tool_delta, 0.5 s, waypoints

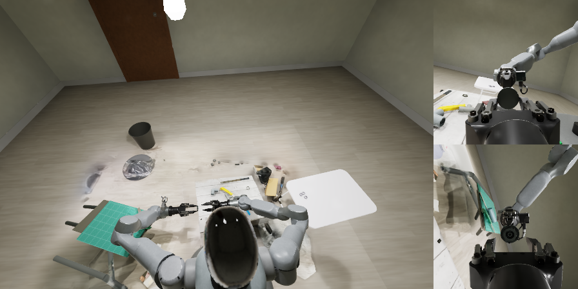R -132 1184 431, -100 4 -7, -6 -96 26, 58. L -185 1188 426, 100 0 9, 8 -26 -96, 39. Camera 1340, -2 76 65, 100 3 0

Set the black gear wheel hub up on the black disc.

R500498535496503499499 L500500500500500500488
